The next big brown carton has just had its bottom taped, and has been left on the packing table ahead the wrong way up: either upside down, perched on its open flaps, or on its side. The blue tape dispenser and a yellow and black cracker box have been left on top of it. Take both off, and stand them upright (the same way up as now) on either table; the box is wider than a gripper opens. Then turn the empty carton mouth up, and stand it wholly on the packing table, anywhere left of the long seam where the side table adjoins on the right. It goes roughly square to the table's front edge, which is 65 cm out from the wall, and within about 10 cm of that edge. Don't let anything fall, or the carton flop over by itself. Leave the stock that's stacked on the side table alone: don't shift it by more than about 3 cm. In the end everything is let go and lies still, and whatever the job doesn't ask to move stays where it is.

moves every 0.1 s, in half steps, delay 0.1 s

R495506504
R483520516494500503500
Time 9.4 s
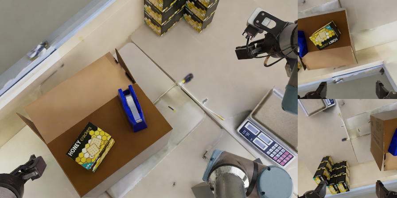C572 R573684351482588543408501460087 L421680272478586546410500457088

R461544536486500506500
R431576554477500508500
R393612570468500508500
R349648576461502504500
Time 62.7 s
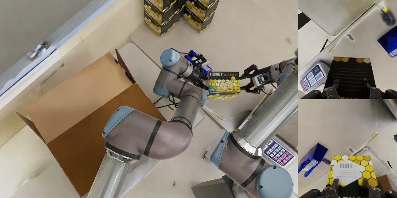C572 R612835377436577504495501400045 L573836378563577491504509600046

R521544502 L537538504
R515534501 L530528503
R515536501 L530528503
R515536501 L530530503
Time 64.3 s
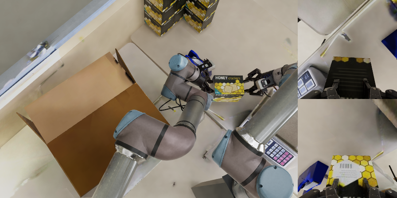C572 R622853379436577504495501400045 L584854381563577491504508600046

R518546500 L533540502
R512536499 L529530502
R512536499 L527530501
R512536499 L527530501
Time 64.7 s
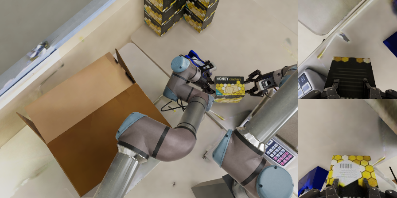C572 R625858380436577504495501400045 L586859381563577491504508600046

R512536499 L527530501
R511536501 L527530501
R509534500 L525528500
R507532499 L524526501
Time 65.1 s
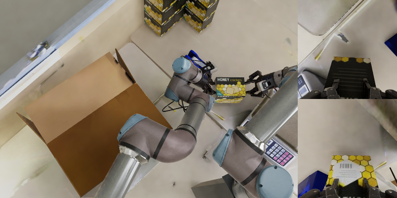C572 R627862380436577504495501400045 L588863382563577491504508600046

R507530499 L522524501
R505528498 L522522501
R505526498 L521520500
R504524497 L521516500
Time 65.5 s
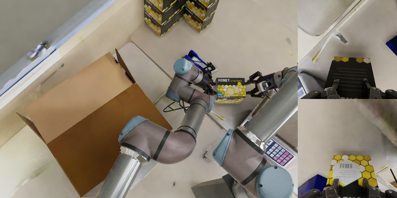C572 R628865381436577504495501400045 L590866382563577491504508600046

R504520497 L519514499
R502518496 L519512499
R502516496 L517510498
R499516497 L514510499
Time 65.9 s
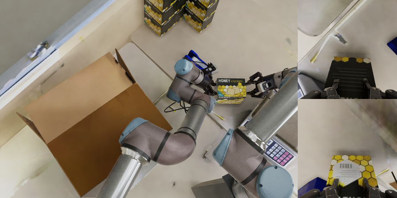C572 R629867381436577504495501400045 L591868382563577491504508600046

R497516496 L514510499
R497514496 L513508498
R496514495 L513508498
R496512495 L511506497
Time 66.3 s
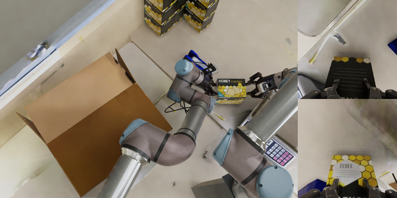C572 R630869381436577504495501400045 L591870383563577491504508600046

R496512495 L511506497
R496512495 L511504497
R496512495 L511504497
R495512497 L513504498
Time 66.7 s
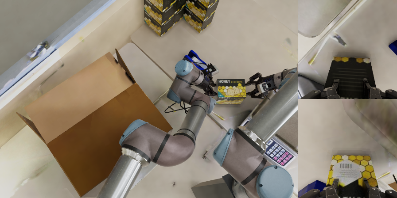C572 R630870381436577504495501400045 L591871382563577491504508600046

R495510497 L513504498
R495510497 L513504498
R495510497 L513504498
R496510495 L511504497
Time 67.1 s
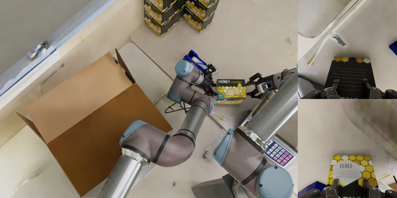C572 R630871381436577504495501400045 L591872383563577491504508600046

R496510495 L511504497
R496508495 L511502497
R496506495 L511500497
R495506497 L511498497
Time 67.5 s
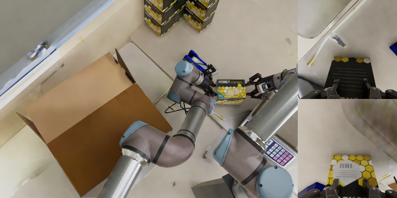C572 R630871381436577504495501400045 L592873383563577491504508600046

R493504496 L511498497
R493504496 L511498497
R493504496 L509498496
R493504496 L509498496
R493504496 L509498496
R503502495 L499498497
R514502494 L488498498
R517468493 L486464497
R519436494 L484428501
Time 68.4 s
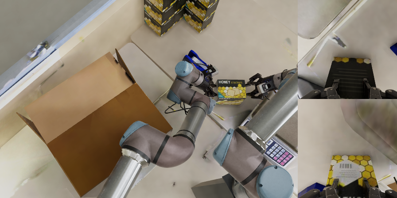C572 R630872381436577503496500400045 L591873382563577490504509600046

R522404498500500500460 L484392505502500501460
R517380498500500500460 L486372506500500500460
R515370497500500500460 L486362504500500500460
R515364497 L486358504
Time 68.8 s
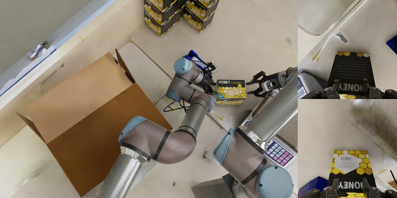C572 R633860381436576503496501400029 L589861382563577490504509600030

R511396497498500499471 L490390502500500500470
R508428498498500499487 L495422502502500501485
R504460497500500500495 L496452503502500501495
R504480497500500500495 L499472502502500501495
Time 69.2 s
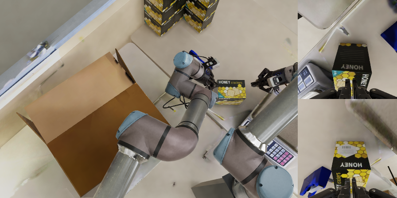C572 R634848380436577503496500400001 L588849382563577490504509599001

R501490498 L500484504
R501496498 L503488504
L503492504
L501494503
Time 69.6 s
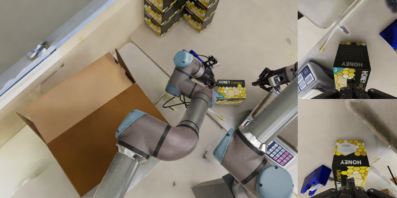C572 R634847380436577503496500400000 L588848382563577491504508600000

L502498501
hold
hold
hold
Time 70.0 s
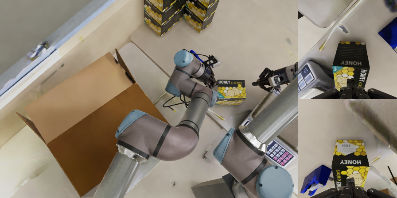C572 R634847380436577503496500400000 L588847383563578491504508600000

L490494506498498499500
L457472525496488500500
L402436552490474502500
L332390583484456505500
L256344602478438507500
L289366583481446506500
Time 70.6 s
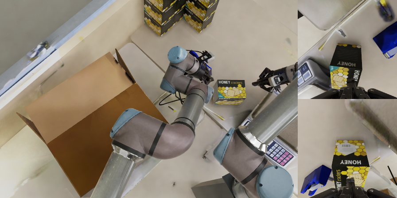C572 R634847380436577503496500400000 L575838390562578495492513599000

L231336581477432508500
L294376556483448507500
L223340548477432506500
L284376532482448504500
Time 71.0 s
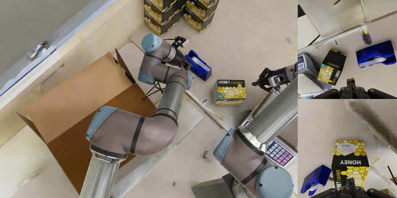C572 R634847380436577503496500400000 L546820399560580504467520592000

L202334516475428505500
L265370507480444503500
L322404498486456501500
L253368475479438500500
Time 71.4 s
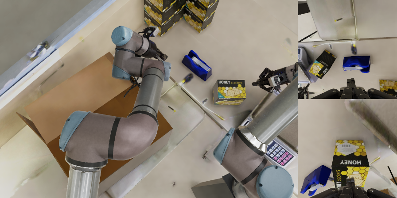C572 R634847380436577503496500400000 L516803402557581512445527579000

L305398476484452501500
L204346436475426500500
L263376442479440500500
L319408449484454501500
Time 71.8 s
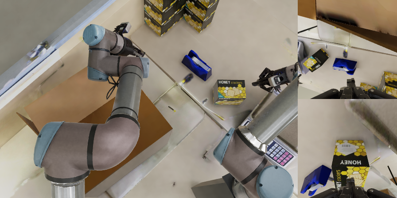C572 R634847380436577503496500400000 L488788398553583518428533561000

L258376406479434498500
L311406420483448498500
L228364356477422497500
L284392378481438497500
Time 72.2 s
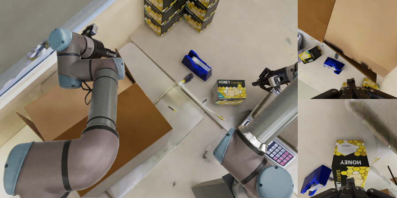C572 R634847380436577503496500400000 L463775388548584524416537540000

L337420402485452499500
L295398348481434497500
L342424375484448496500
L285394300479424493500
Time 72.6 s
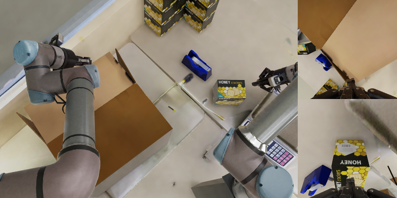C572 R634847380436577503496500400000 L439763373542586529409540515000

L334418335482438495500
L305404270479420493500
L356430319483438493500
L342422264480422491500
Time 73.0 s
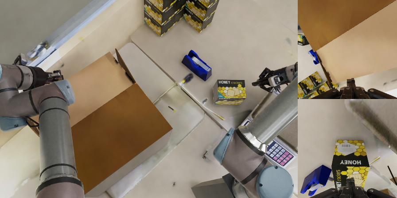C572 R634847380436577503496500400000 L416751351535587534411542485000

L385444316486440493500
L379440271482428491500
L415458323488446493500
L414458287484436492500
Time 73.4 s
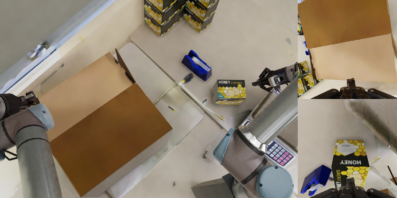C572 R634847380436577503496500400000 L401744326529589536420543458000

L424462272484432492500
L432468265485430490500
L449474285487436491500
L466484333490450493500
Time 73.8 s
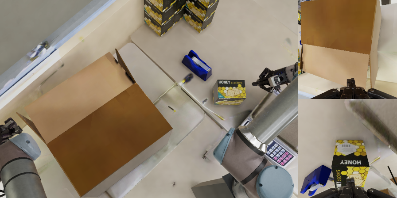C572 R634847380436577503496500400000 L392739300521590538436542436000

L480492388494466494500
L490498434495480497500
L495500463496490498500
L498502483
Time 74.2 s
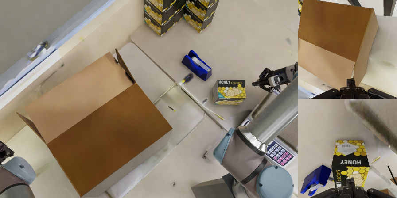C572 R634847380436577503496500400000 L390738287518591538446542427000

L498502490
L498502495
hold
hold
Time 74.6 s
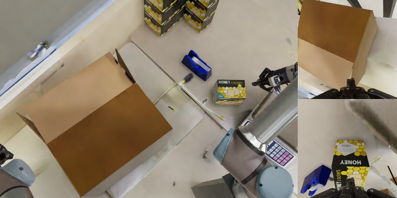C572 R634847380436577503496500400000 L390738286518591538447541426000

hold
L500508504499498497500
L497530510492492489500
L493564521484484475500
L492604532471474460500
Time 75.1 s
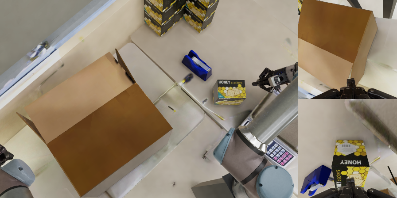C572 R634847380436577503496500400000 L390740286520591536450541424000

L490648540458464446500
L491690543445454432500
L496726541434444424500
L505756534423438419500
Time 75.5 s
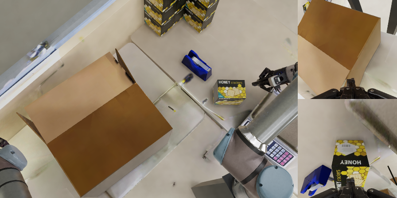C572 R634847380436577503496500400000 L388758291536590524472535411000

L507704524438450438500
L516720513432448437500
L526730502425448436500
L538752493416444433500
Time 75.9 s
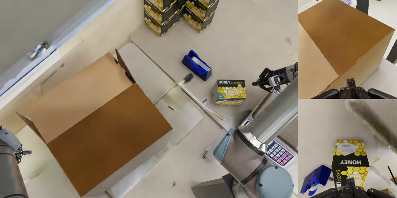C572 R634847380436577503496500400000 L389785293557581510501511401000

L532700490433456447500
L542702481430458449500
L545694474430460452500
L551688468431462455500
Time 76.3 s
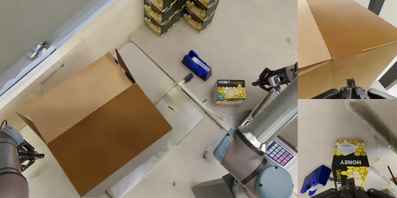C572 R634847380436577503496500400000 L394811292574567500519478404000

L549670467437466460500
L542632472451474469500
L528588481466482479500
L517552489480490487500
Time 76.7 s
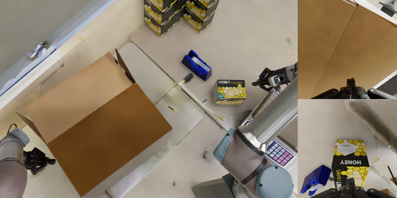C572 R634847380436577503496500400000 L399830288584554496526452416000

L509528496490494493500
L505514498496498495500
L504508502
L502504501
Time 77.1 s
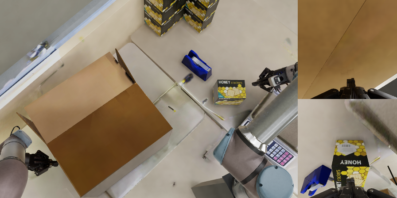C572 R634847380436577503496500400000 L400833287586551495526448419000

hold
hold
hold
R497500501
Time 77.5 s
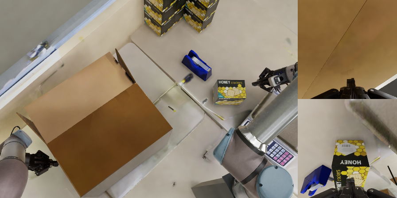C572 R634847380436577503496500400000 L400834287586550495526448419000

R492500502503496499500
R482498509507490499500
R470498514514480499500
R456498520521472500500
R442496524528462499500
R427496527532454499500
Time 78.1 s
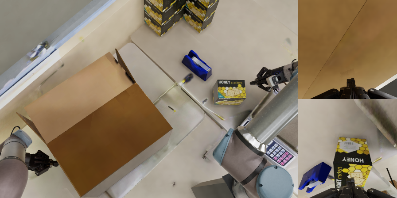C572 R630847382436577502504507400000 L400834287586550495526448419000

R413494531539446498500
R401494533544440498500
R389494534550432499500
R376492534554426501500
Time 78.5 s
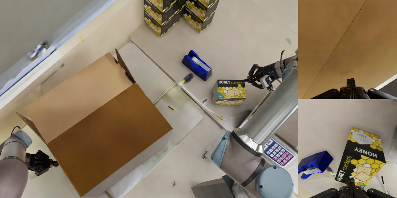C572 R620846386436577500527523406000 L400834287586550495526448419000

R365492533558420501500
R355490530562414503500
R346490525564410502500
R339488521568406504500
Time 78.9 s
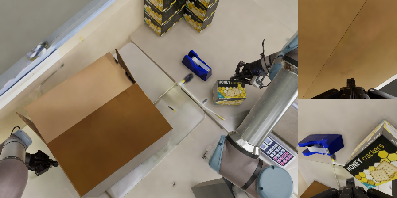C572 R603845390436577497555544429000 L400833287586550495526448419000

R333488516570404505500
R327486510572400509500
R322486503574398510500
R319484495575398513500
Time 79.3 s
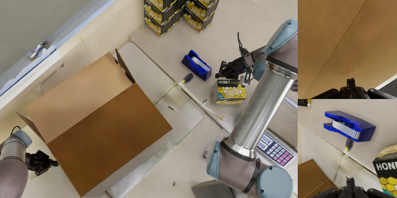C572 R583844392436576494575560472000 L400833287586550495526448419000

R317484487575396513500
R317484478574396514500
R318484471576398515500
R322482464575398517500
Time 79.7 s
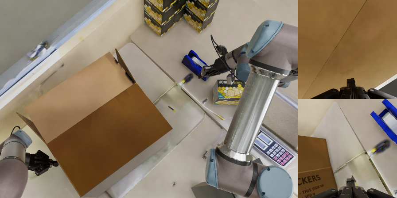C572 R561842390435575489572565525000 L400833287586550495526448419000

R325482459574400519500
R330482453571402520500
R336482447569406519500
R344482444567410519500
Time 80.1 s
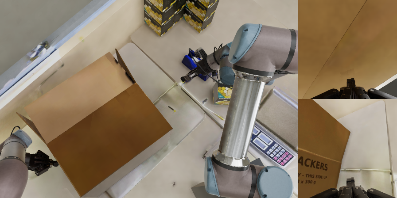C572 R540840385435574485547555569000 L400833287586550495526448419000

R353482440564414520500
R361482438559418520500
R372484439555424520500
R382484440551430520500
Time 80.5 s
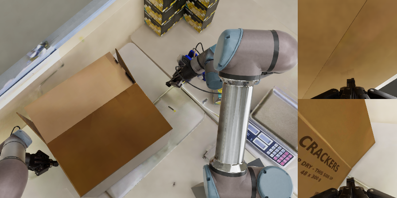C572 R522838378435573481514536592000 L400833287586550495526448419000

R395486442546436520500
R406486446543442518500
R420488451537450515500
R434490458531458514500
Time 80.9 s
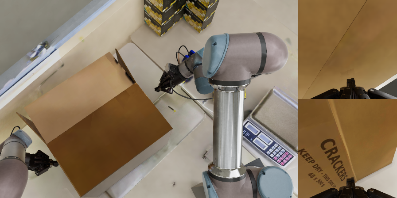C572 R510836371434572478486518597000 L400833287586550495526448419000

R450492467524468510500
R463494476516476508500
R477496483511486506500
R487498491505492503500
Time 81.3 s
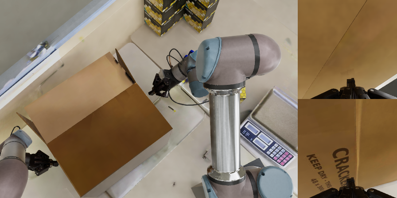C572 R504835367434571476473508596000 L400833287586550495526448419000

R493498496
hold
hold
hold
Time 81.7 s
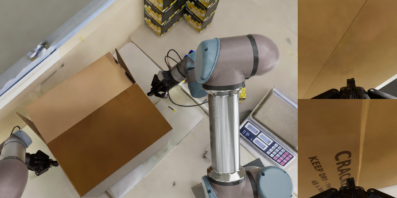C572 R503835366434571476472507596000 L400833287586550495526448419000

hold
R496500495 L505500503
R492500494501500498500 L509500505
R490500490502500496500 L512500507
R488500489 L516500508
R489500487502502496500 L516500508
R489500487 L513498509
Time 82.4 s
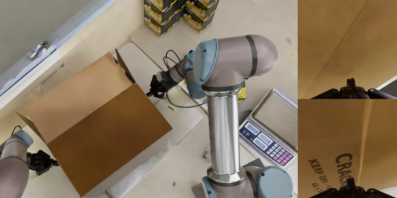C572 R502835365435572476472506596000 L402834288586550495526447419000

R489500487502502496500 L511498508
R490500490 L511498508
R491500491 L510498507
R491500491 L510498507
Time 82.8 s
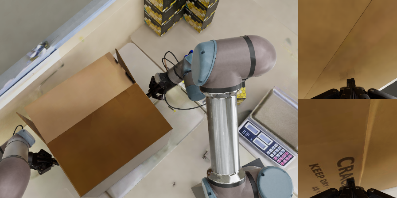C572 R500835364436573477472506596000 L403834289586550495526447419000

R493502492501500498500 L508496506
R493502492 L508496506
R495502493502500496500 L506496506
R495502493 L506496506
